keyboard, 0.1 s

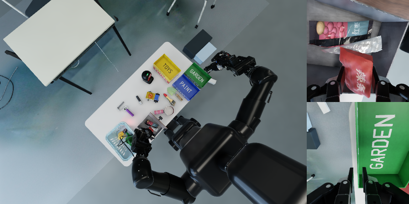R 484 944 402, -24 94 24, -70 0 -71, 18. L -31 945 -172, 21 98 -7, 86 -22 -46, 44. Camera 1047, 0 100 10, 100 0 0

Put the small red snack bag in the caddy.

L> f2 x3
